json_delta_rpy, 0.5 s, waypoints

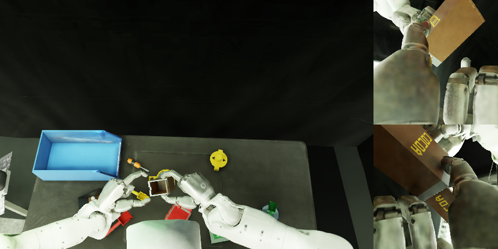R 380 25 272, 16 87 -47, -94 -2 -34, 48, tips -57 -66 198, -56 -127 198, -28 -80 96, -7 -84 89, 10 -90 78. L 387 99 234, 24 -94 -25, 92 14 37, 72, tips -53 54 198, -52 138 199, -26 77 97, -6 78 93, 13 85 83. Camera 68 -38 1311, 47 0 -88, 1 -100 1

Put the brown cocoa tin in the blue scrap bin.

{"right": {"position": {"x": -0.3, "y": 0.1, "z": 0.0}, "grip": 0.35, "thumb": {"thumb_x": -0.1, "thumb_y": 0.5, "thumb_z": 0.0}, "index": {"index_x": 0.1, "index_y": 0.1, "index_z": 0.0}}, "left": {"position": {"x": -7.0, "y": -2.3, "z": 6.9}, "rotation": {"roll": -1.5, "pitch": -1.6, "yaw": 1.5}, "grip": 0.75, "thumb": {"thumb_x": 0.1, "thumb_y": 0.1, "thumb_z": 0.0}, "index": {"index_x": 0.1, "index_y": -0.2, "index_z": 0.0}}}
